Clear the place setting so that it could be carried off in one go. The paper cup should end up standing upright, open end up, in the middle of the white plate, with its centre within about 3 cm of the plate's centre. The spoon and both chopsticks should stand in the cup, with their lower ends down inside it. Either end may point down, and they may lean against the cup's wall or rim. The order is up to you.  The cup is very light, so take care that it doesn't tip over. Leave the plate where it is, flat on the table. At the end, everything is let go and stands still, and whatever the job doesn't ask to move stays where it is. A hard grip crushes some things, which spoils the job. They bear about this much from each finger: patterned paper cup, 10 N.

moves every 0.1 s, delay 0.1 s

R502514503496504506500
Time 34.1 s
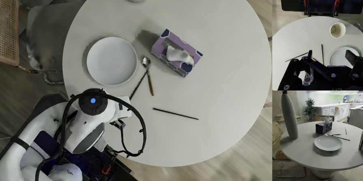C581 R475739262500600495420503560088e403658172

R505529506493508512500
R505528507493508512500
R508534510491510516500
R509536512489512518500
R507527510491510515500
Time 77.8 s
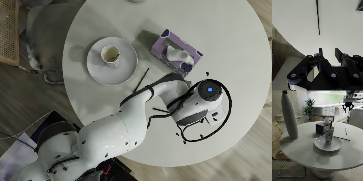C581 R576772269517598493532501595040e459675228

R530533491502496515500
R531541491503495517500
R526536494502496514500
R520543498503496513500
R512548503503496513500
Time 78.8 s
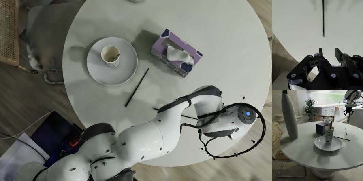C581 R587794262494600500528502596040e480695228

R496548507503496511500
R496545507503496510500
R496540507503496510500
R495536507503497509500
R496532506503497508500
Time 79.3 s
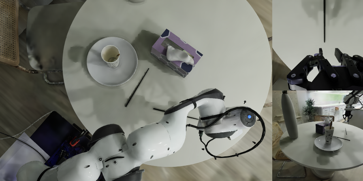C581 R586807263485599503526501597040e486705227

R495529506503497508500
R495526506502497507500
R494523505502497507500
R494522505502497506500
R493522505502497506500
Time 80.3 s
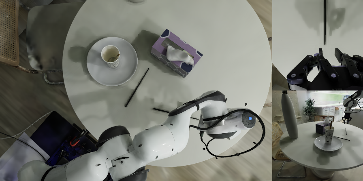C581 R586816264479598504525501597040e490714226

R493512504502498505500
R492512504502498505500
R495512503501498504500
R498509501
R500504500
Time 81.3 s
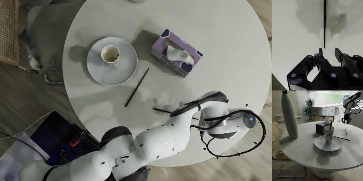C581 R585819265475597506523500597040e492719226

hold
R498500500
R498500500
R498500500
R498500500
R498500500
R498500500
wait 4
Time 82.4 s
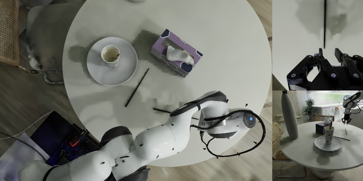C581 R584820265474596505523501597040e492719226

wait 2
R498501500
R495502500
R493504501
R493505501
R495505502
R496505502
R496505502
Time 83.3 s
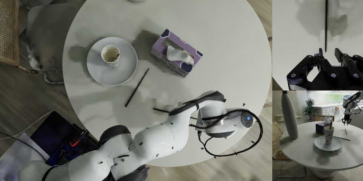C581 R581821265473596505523502597040e491717227

R496506501
R495506501501501498500
R496505501
R496505502
R496505502
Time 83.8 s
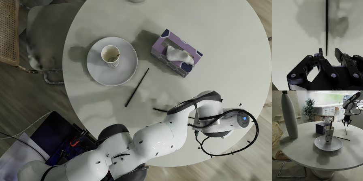C581 R579823265473596505524502597040e490715228

R496506503
R495506503
R497505503
R497505503
R497505503502500497500
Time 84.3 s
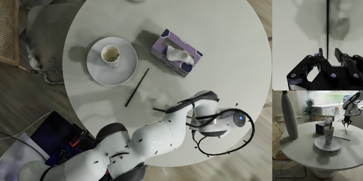C581 R576825265473596505524502597040e489713229

R497506503502500497500
R496506503
R497505503
R497505504
R497506504
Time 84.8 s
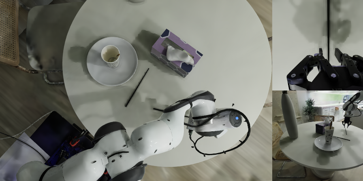C581 R574828265474596505525502597040e487711230

R497506505
R496507505
R497505505
R499505505502498498500
R502505504502498498500
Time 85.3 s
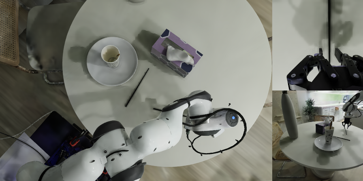C581 R571830266473596505525502597040e487711231

R503505504502499498500
R504506504502499498500
R505507505502499498500
R505509505502499498500
R505511505502499498500
R505514505502499498500
R505517505502499498500
R505520505502499498500
R505521505502499498500
R500500500500500500500
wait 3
R500500500500500500460
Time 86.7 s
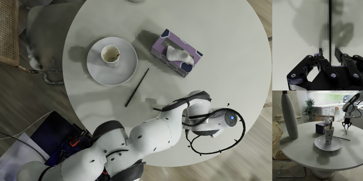C581 R571831265473596504525503597040e487710231

R500500500500500500460
R500500500500500500463
R500501500500500500473
R500501500500500500484
R501501500500500500494
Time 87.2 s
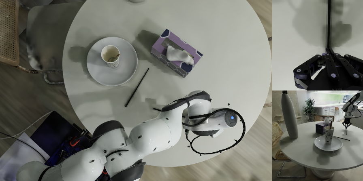C581 R571831265473596505525502597004e486710231

R499483501500499500500
R498465502500498500500
R489444508500491499500
R480429514499484499496
R470422520499479497496
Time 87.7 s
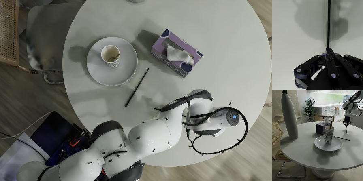C581 R570820267474597503520502598004e483704231

R464421522498476496496
R470445514498481497496
R478468504499488498496
R489489495499493500496
R497500490499496500496
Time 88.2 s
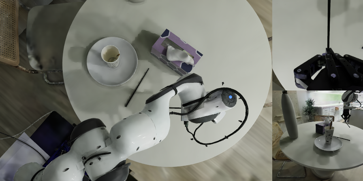C581 R561800275477597498502503600004e474690231

R502503491499497500496
R504501494
R506499498
R505498500
R504498501
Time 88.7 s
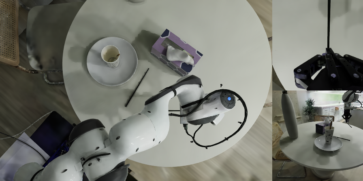C581 R560801273477597496500504600004e474689231

R504498502
R504498503
R503499502
R502500502
hold
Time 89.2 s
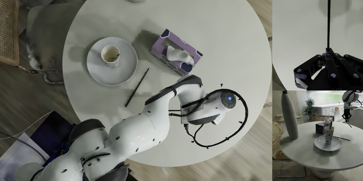C581 R561800273477597497499503600004e474689231

hold
hold
hold
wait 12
R489480508501498493496
R479459516503496486496
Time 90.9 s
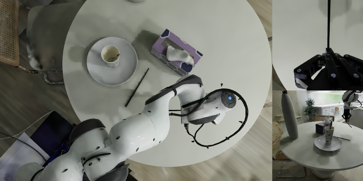C581 R562800274479598497499503600004e471687231

R465440522503495480496
R450426523504494478496
R452441511503496485496
R449444506503496485496
R452447503503496483496
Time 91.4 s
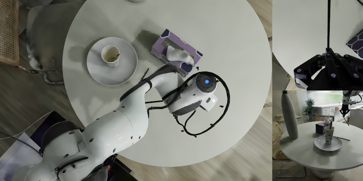C581 R556781286502600498492502600004e458674228

R449446508504495480496
R441443516505494479496
R434445521506494478496
R432448522506494478496
R436460518506494481496
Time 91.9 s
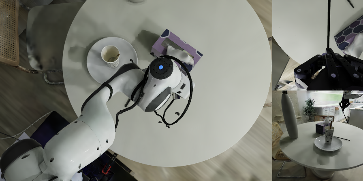C581 R540758298534594502484503599004e440661216

R443470515505495484496
R450478512505495486496
R463486506503497490496
R465488508503497491496
R464487510503497490496
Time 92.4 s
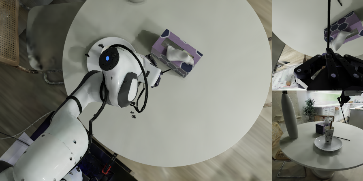C581 R525749307551586508479503598004e431656207

R461486515503497488496
R465489511503497490496
R464489510502497490496
R465488509502498490496
R463485511501498488496
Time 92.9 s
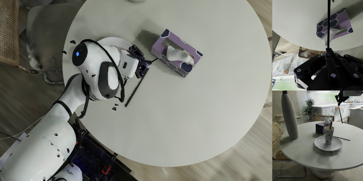C581 R513743318563576515473503596004e427656205

R469488506500499490496
R468487506500499489496
R469485507500499488496
R467483510501499486496
R472485507501500489496
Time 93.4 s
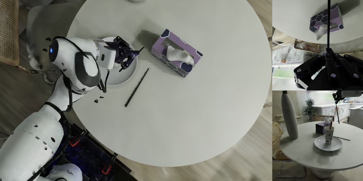C581 R501739325572567520470505595004e425655206

R472484509501500488496
R473482511501499487496
R470481515501499485496
R475485513500500488496
R474487516500500488496
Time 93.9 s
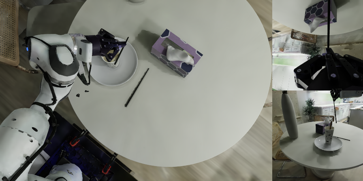C581 R487733333581553525466507594004e422655207

R474487519501499487496
R472485522501499486496
R477489517501500488496
R475492519501500488496
R473495521501499486496
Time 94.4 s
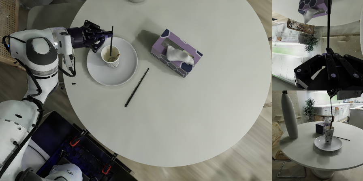C581 R476728342587540529464510593004e420657212

R469496523501499485496
R476514517500500488496
R484530511500501492496
R494537505499502495496
R500542501499502497496
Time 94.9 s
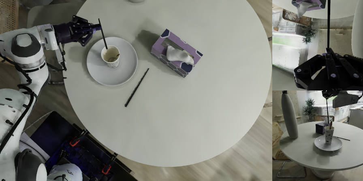C581 R466734349590529533462513592004e419659221

R501543499499502497496
R501539498500502497496
R500540496500502497496
R499542495499502497496
R499539495499502497496
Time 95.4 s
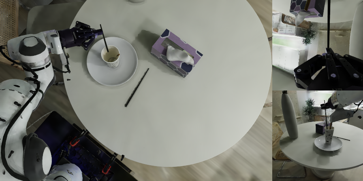C581 R466750350590529533462513592004e420664230

R499541494499502497496
R500540493499502497496
R501538493499502497496
R502526494499502497496
R503521494500502497496
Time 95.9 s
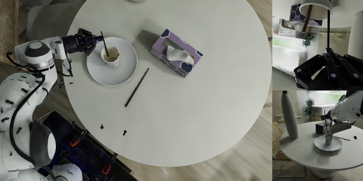C581 R465766349590530532463514592004e421668238

R503516494500502497496
R504514494500502497496
R504513494500501497496
R504510494499501497496
R504508494499501497496
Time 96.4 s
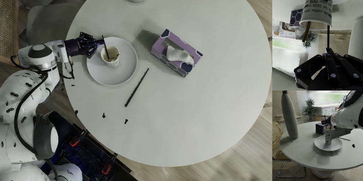C581 R465773349590530532463513592004e421671241

R504507494499501496496
R504506494500502496496
R505507494500502496496
R504505494500501497496
R504502495499501497496
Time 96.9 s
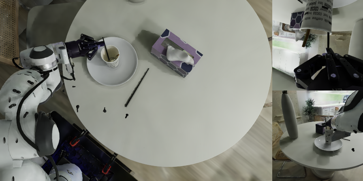C581 R465777348590530532463513592004e421672243

R504499496499501497496
R505497496499501497496
R505497496499501497496
R505497496499501497496
R504497496499501497496
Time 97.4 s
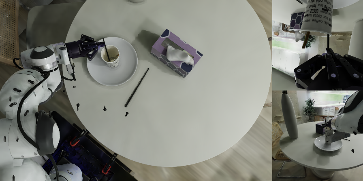C581 R465777348590529532463513592004e421673244

R502498496
R500499497
R500500498
R500500498
R500500498
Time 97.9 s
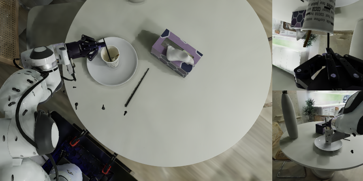C581 R466777347591527531464514592004e421673244

hold
R500500498499500500536
R500499498499500500536
R500499499500500500534
R500499499500500500524
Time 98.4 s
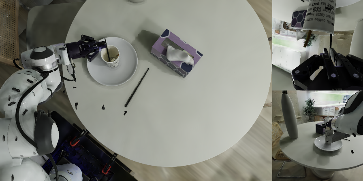C581 R466777347591527531464515592026e421673244

R500499499500500500514
R500499499500500500505
hold
hold
hold
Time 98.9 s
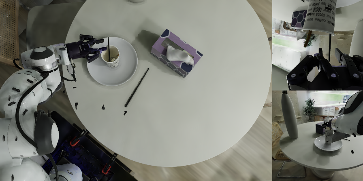C581 R466777347591527531464515592040e421672243

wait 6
R483484493
R466470487499500501500
R461449485496498505500
R463434484494497509500
R473424485492496512500
R481422487491495515500
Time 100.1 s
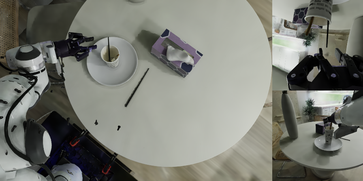C581 R454760344589532531462518591040e418665232

R492426487489493518500
R500431488487491520500
R518452489487491521500
R532471491488491520500
R536489494490492517500
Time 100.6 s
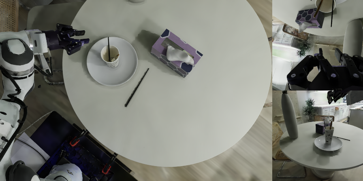C581 R455734340577556530451522584040e418656210

R539506497492493514500
R538516499493494513500
R539520500494495513500
R530516502496496510500
R531515504497496509500
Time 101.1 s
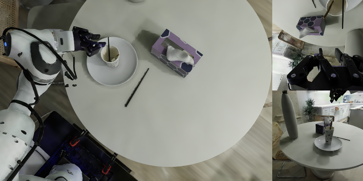C581 R471737336566569528443523579040e420655204

R533517505496496510500
R538520505496496511500
R533517507497496509500
R535517508497496509500
R537518509497496509500
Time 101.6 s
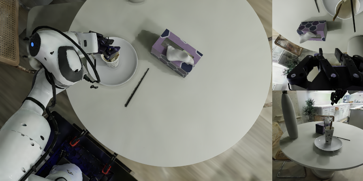C581 R483742333558577525438522575040e423655206

R542519509496496510500
R536514511498497508500
R538515513498497508500
R540517513497497508500
R544519513496496509500
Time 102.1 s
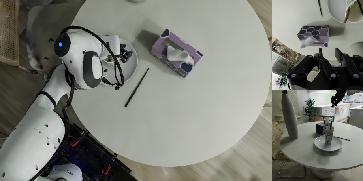C581 R494747330550584522434520572040e426656209

R539516514498497507500
R539521515498497507500
R538526514497497508500
R540531513496496510500
R535526514497497507500
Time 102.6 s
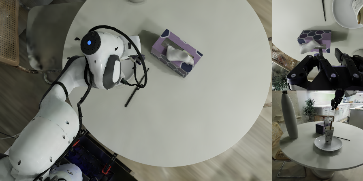C581 R506755328540590518429518568040e431658215

R532531514496497507500
R527537514496497508500
R525543512495497510500
R521535511496498508500
R518538511495498508500
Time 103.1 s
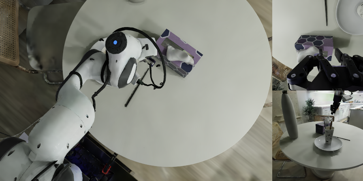C581 R515768328529595514423514563040e438663224

R512541511495498509500
R509547511494498510500
R509539511495498508500
R509541511495498508500
R508543510495498508500
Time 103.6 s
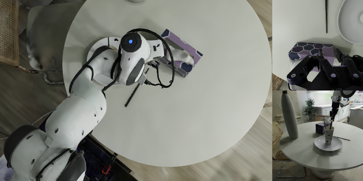C581 R516782328519598508420511558040e445669232

R507548510495498509500
R508540510496499508500
R508542510496499508500
R508544510496499509500
R507547509495499509500
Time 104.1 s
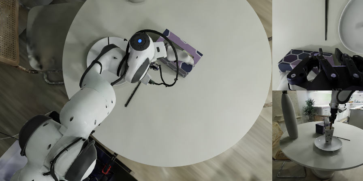C581 R516796327511599502417508555040e450676238

R507541509496500508500
R507538510497500508500
R507534510498500507500
R507530510498500507500
R507526509498500506500
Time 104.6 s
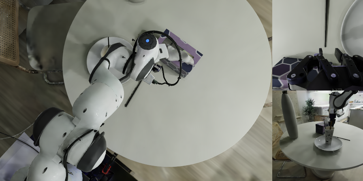C581 R516809327503600497415504552040e455684243

R506523509499501505500
R506520508499501505500
R505518508499501504500
R506517507499501504500
R506516507500501504500
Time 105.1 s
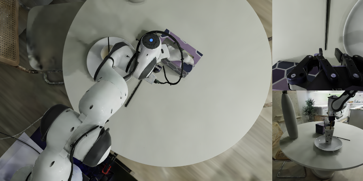C581 R516815328500600494414503550040e458688246

R505516507500502504500
R505514506500502504500
R505511506500502503500
R505509506501502503500
R505507506501502503500
